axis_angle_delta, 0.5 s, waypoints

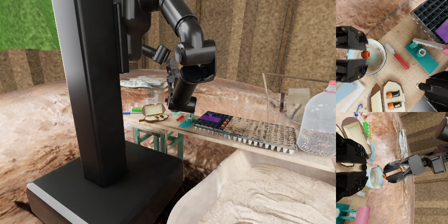R 251 -122 147, 81 53 -24, 50 -85 -18, 16. L 417 -60 128, -1 -22 -98, -72 68 -14, 19. Camera -701 -649 447, 82 48 -32, 51 -86 0

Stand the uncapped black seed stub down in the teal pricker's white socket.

right position: 0.5 -4.6 -3.1; rotation: -0.42 0.64 -0.64 20.2; gripper: 0.0
left position: 0.5 -0.9 -6.2; rotation: 0.50 -0.60 -0.62 1.2; gripper: 0.0
